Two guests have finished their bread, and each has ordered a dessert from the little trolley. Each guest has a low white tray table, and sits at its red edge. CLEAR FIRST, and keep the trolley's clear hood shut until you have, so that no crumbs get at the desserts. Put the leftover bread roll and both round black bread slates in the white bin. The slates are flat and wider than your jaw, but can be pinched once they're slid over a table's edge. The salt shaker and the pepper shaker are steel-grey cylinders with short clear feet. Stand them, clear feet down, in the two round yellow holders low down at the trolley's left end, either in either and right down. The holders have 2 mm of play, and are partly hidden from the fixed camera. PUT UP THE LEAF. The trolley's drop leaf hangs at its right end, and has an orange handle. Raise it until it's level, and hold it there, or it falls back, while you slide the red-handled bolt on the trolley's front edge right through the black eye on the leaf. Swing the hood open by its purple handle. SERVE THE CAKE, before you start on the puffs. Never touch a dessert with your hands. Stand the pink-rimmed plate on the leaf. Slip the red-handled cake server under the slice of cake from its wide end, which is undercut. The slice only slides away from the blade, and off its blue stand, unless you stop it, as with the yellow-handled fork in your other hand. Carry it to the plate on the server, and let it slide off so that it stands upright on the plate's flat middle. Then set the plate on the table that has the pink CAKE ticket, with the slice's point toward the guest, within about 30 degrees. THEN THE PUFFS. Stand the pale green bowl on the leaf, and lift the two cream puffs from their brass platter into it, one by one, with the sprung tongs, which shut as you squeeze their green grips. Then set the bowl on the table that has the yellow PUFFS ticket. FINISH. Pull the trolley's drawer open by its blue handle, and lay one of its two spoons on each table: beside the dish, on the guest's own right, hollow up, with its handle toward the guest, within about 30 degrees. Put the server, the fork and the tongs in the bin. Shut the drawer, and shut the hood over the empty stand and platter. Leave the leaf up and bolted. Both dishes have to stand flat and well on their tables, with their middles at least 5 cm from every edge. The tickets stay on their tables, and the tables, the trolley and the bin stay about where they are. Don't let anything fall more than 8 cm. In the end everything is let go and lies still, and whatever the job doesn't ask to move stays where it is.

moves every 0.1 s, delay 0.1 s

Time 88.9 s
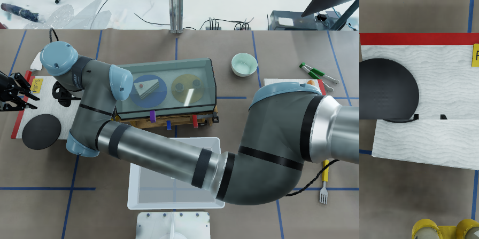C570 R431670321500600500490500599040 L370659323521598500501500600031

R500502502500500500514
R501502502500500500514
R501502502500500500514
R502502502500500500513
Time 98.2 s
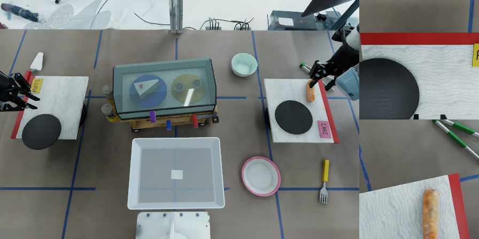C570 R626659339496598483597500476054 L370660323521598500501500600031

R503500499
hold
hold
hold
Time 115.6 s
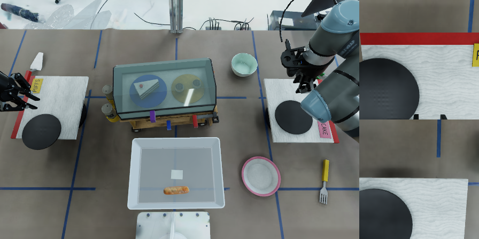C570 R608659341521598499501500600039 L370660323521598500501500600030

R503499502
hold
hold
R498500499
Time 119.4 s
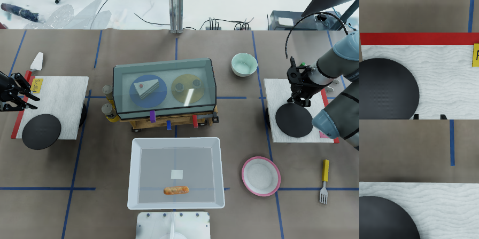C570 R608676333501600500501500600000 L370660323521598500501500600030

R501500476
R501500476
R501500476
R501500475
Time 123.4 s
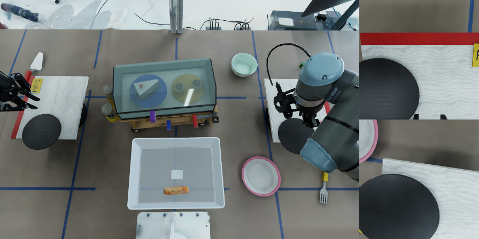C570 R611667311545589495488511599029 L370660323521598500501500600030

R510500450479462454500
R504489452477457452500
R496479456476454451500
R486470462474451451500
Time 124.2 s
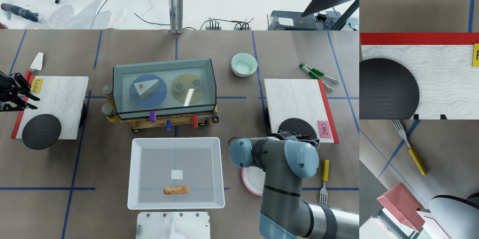C570 R609659290591531528458571557029 L370660323521598500501500600030

R445469484478457464500
R447475486481463469500
R453481488484470475500
R464487491489478482500
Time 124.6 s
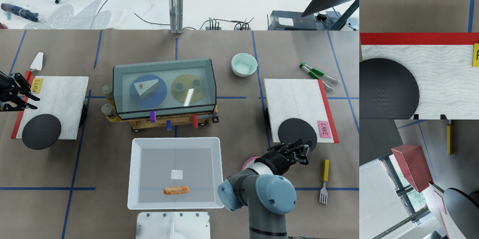C570 R596652286583513555467590529029 L370660323521598500501500600030

R476492494493486488500
R486495496496491493500
R493497498498495497500
R496499499499498498500
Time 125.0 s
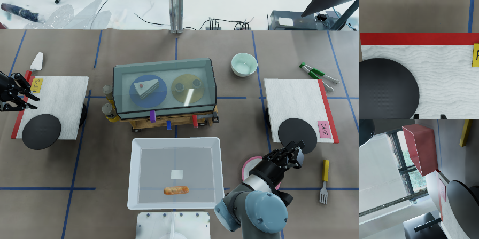C570 R591650285577509563473594520029 L370660323521598500501500600030

R498499499
hold
hold
hold
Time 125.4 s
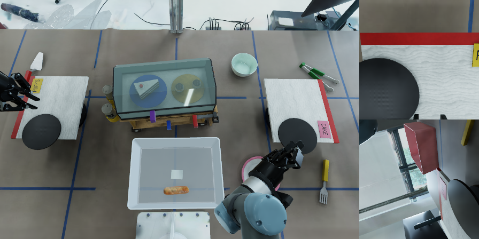C570 R590650285577508564474594519029 L370660323521598500501500600030

hold
R505517498497494495500
R517552491490480484500
R532586483483466474500
R538593480482462471500
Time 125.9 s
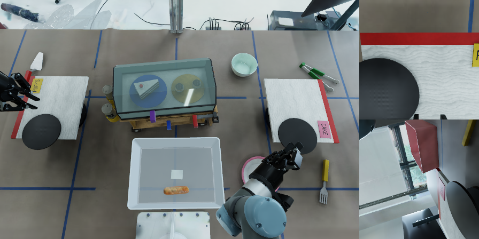C570 R591654284573507568477596515029 L370660323521598500501500600030

R533575483485469477500
R524549488490479484500
R514527493495488491500
R507513497498494496500
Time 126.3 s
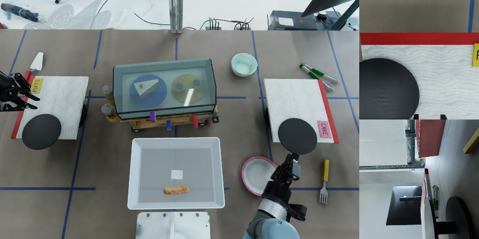C570 R599673280554504584495600499029 L370660323521598500501500600030

R504506499499498498500
R502503500
hold
hold
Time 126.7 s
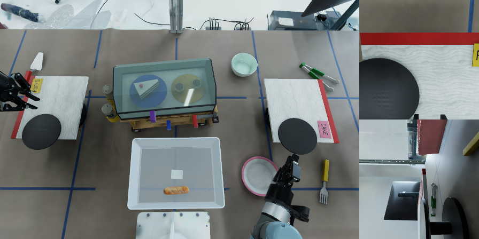C570 R600675279551503586498600497029 L370660323521598500501500600030

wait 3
L501501500500500501500
L503503500500501503500
L505507501499501505500
L510511501499502508500
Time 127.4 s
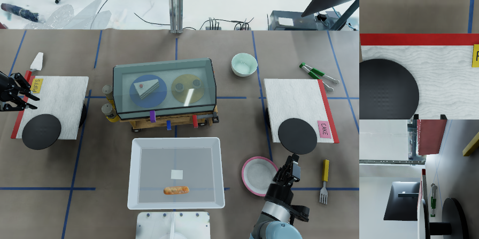C570 R600676279551503586498600497029 L370660323520598500501500600030

L513514500498503511500
L516517499498504514500
L518519496497505518500
L519520492496507521500
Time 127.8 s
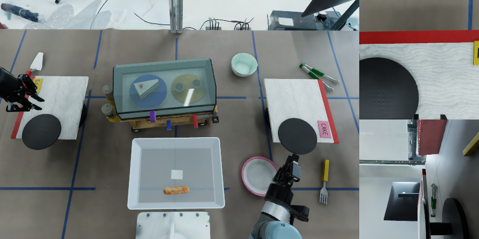C570 R600675279551503586498600497029 L372663323512599498503502600030

L520520488496508524500
L521517483495511527500
L520513477494513530500
L520507472493515532500
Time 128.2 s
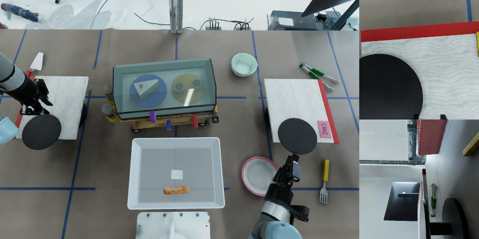C570 R600675279551503586498600497029 L377668321489599494510507599030

L518500466492518534500
L517492462491520535500
L516482459490523536500
L515473458489525536500
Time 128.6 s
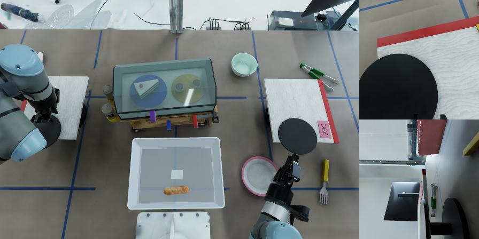C570 R600675279551503586498600497029 L381669314464593492519516597030

L515463458489527536500
L515455459488529536500
L516447461487530536500
L517441464487531535500
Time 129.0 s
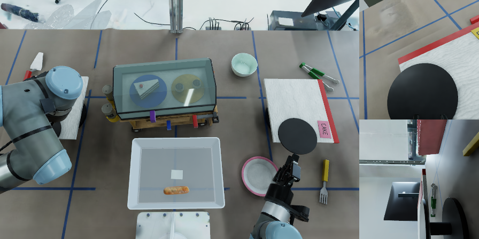C570 R600675279551503586498600497029 L384661304437577495532532589030

L518437468486531534500
L519434472486531532500
L520434477487530531500
L521435481487529528500
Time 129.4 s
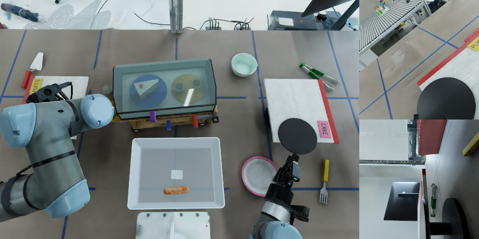C570 R600675279551504586498600497029 L389645295416553508541554573030

L522439485488527526500
L522444488489525523500
L521450491490522520500
L519458493491519517500
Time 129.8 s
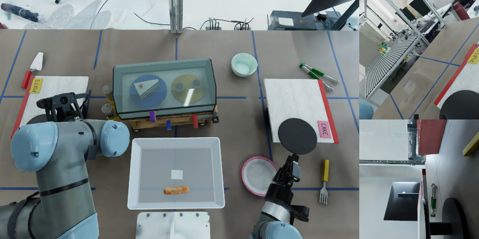C570 R600675279551504586498600497029 L394630292409536523542570558030

L516466495493515513500
L512476497495511510500
L508485498497507506500
L505491499498504503500
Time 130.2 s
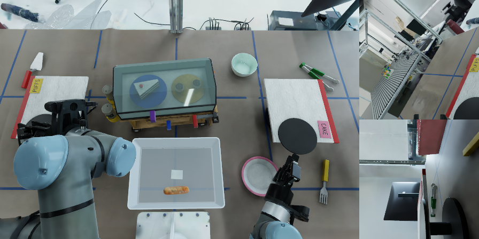C570 R600675279551504586498600497029 L397623291409527532541577549030

L503496499
L502498499
hold
hold
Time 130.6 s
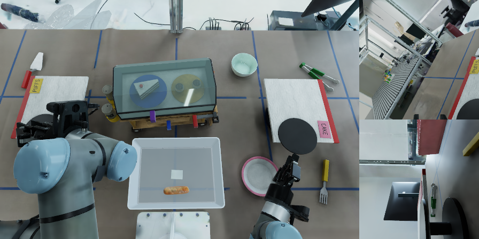C570 R600675279551503586498600497029 L398622290410527534541578547030

hold
L499508500499503503500
L493529502495510509500
L484558502490521518500
L473591499485534528500
L462617493480545536500
L467597492483538530500
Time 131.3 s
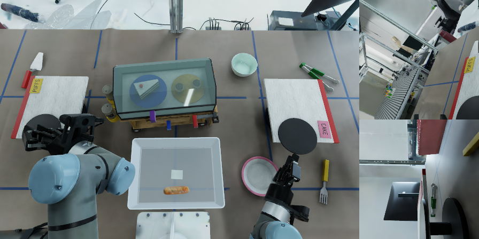C570 R600675279551503586498600497029 L395633291413518546537586536030

L459604486482542532500
L453601480481543532500
L451597478482542531500
L456580479484536526500
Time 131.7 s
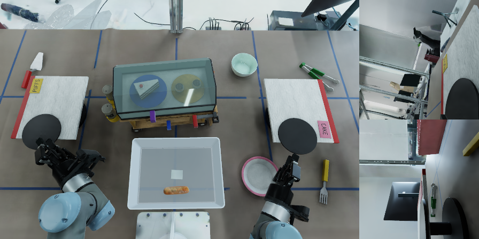C570 R600675279551503586498600497029 L386658288431506572520597511030

L467555485489525518500
L478533490493515511500
L487517495497508506500
L493508498499504503500
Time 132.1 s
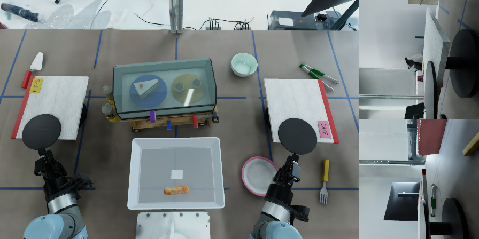C570 R600675279551503586498600497029 L378674284449504586504600498030

L495504499
L497502500
L497501500
hold
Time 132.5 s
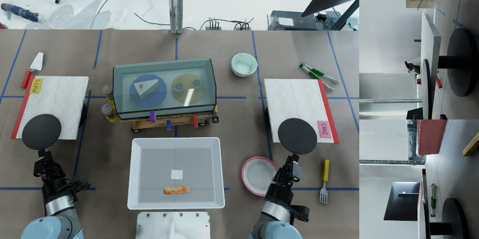C570 R600675279551503586498600497029 L377675283452503587501600497030

hold
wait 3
R502500504 L498500504
R505500509 L496500509
R508500513 L494500513
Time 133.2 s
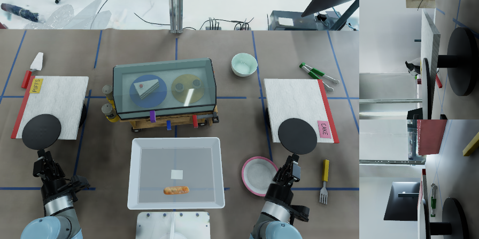C570 R600675280551503586498600497029 L376675284451503587502600497030

R510500516 L492500516
R510500517 L491500518
R510501518 L490500518
R510501518 L490500519
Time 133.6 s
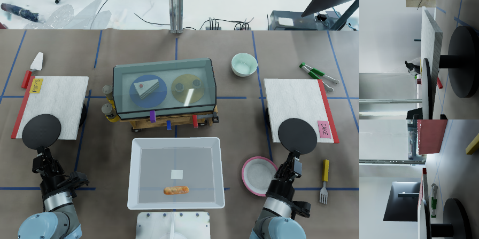C570 R602676283551503586498600497029 L374675287451503587502600497030

R511501518 L489500519
R508500514 L492500515
R506500509 L494500510
R504500505500499500470 L496500506500500500470
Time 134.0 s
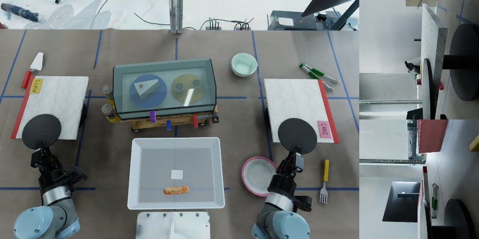C570 R604676287551503586498600497029 L372676291451503587502600497030

R502500503500499500470 L498500503500500500470
R501500502500500500470 L499500502500500500470
hold
R500499501500500500481 L500500501500500500483
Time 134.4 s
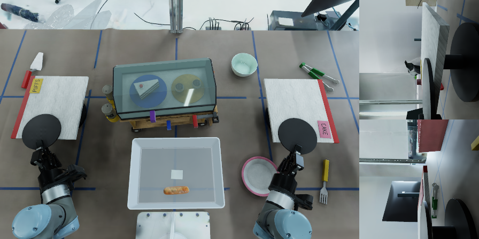C570 R605676288551503586499600497012 L372676292451503587502600497012

R500499500500500500494 L500500500500500500495
R500500500500500500494 L500500500500500500495
R500500500500500500494 L500500500500500500495
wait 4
R500495499 L500495500
R500490499 L500490500
R500485499 L500485500
R500482499 L500481500
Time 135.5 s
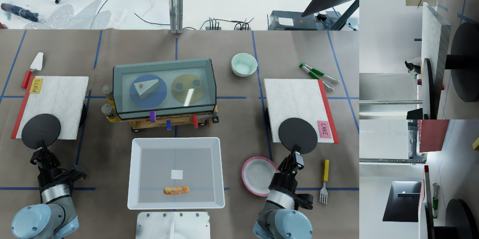C570 R605675288551503586499600497006 L371675292451503587502600497006

R500481499 L500480500
R500480499 L500479500
R500479499 L501479499
R500479499 L501479499
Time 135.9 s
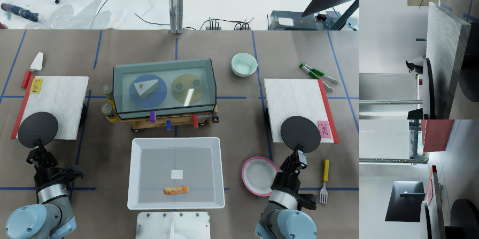C570 R605670288551503586499600497006 L371670292451503587502600497006

R500479499 L501479499
R500479499 L501479499
R500484499 L500484499
R500489499 L500489499
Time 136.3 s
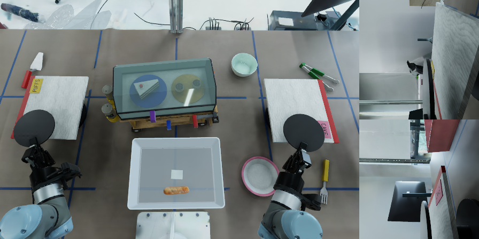C570 R605665288551503586499600497006 L371665292451503587502600497006

R500494499 L500493499
R500497499 L501496499
L501498499
hold
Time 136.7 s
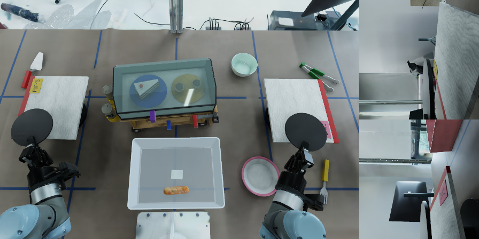C570 R605663288551503586499600497006 L371663292451503587502600497006

hold
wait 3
R497500499500502504494
R490497495500506514494
R477493489499513529494
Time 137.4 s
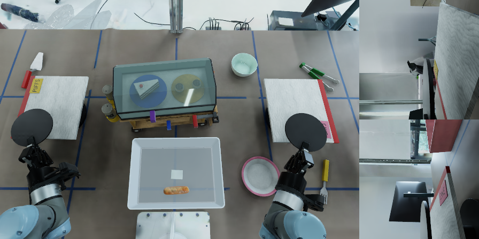C570 R605663288551504586498600497006 L372663292451503587502600497006

R460488481497521546494
R439482473493529562494
R417475465489534575494
R396463459484535584494
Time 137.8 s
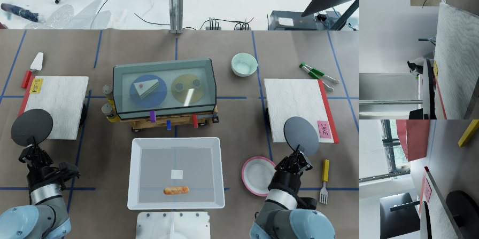C570 R597661284559524577465594498006 L372663292451503587502600497006

R380448455479534588494
R403454465483524568494
R401440465481520566494
R407431468482515560494
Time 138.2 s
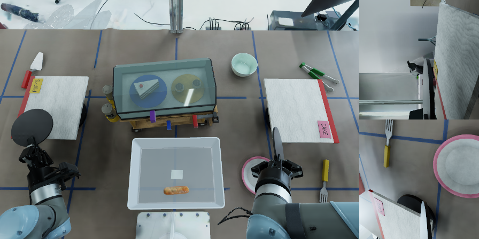C570 R570651273542574553411546506006 L372663292451503587502600497006

R414426470482512556494
R431433476485509546494
R453450484490506531494
R472468491494503519494
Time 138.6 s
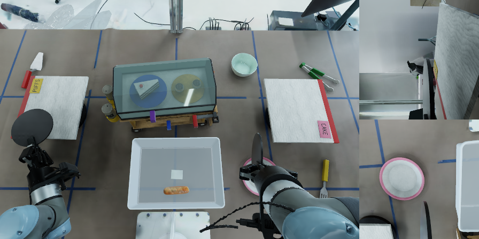C570 R552637267513591540401509511006 L372663292451503587502600497006

R486482495497502510494
R493491498499501505494
R497495500
R499497500
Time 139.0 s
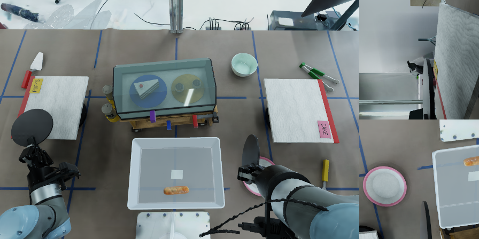C570 R547631265503593536401498513006 L372663292451503587502600497006

R499498500
R500499500
hold
hold
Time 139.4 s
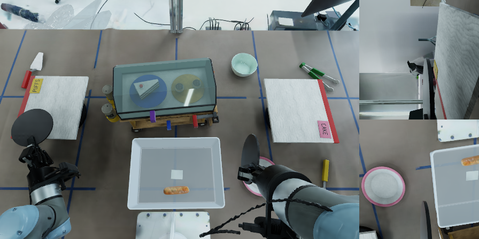C570 R547631265502593536401497514006 L372663292451503587502600497006

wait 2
R499501500
R495503500499500501494
R487507499499500503494
R478511498498500505494
R469516498498500507494
R461521498497501509494
R453525497496501511494
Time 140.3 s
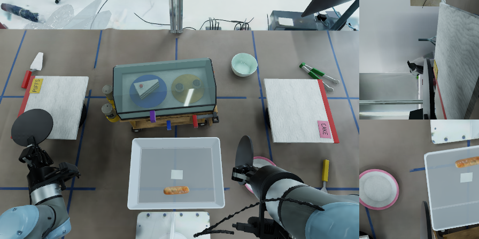C570 R541633264498594535401493514006 L372663292451503587502600497006

R446529497496501514494
R441532498495501515494
R437535498495500517494
R435538499495500518494
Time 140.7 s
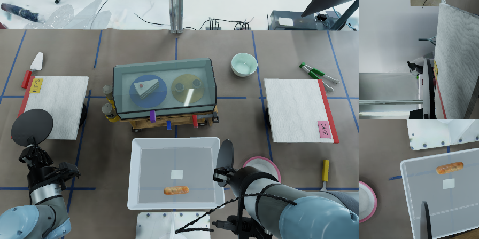C570 R529639264489594532403483515006 L372663292451503587502600497006

R434540500495499520494
R435541501495499521494
R437541502495498522494
R441541503495498522494
